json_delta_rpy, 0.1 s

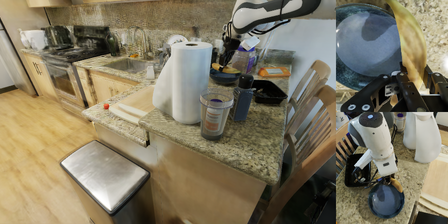R 789 -176 103, 24 -1 -97, -22 97 -7, 28. Camera 261 574 377, 69 -49 -53, -59 -80 -2

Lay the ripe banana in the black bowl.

{"arm": {"position": {"x": 3.2, "y": -6.7, "z": -6.3}, "rotation": {"roll": -0.3, "pitch": -0.4, "yaw": -0.1}}}
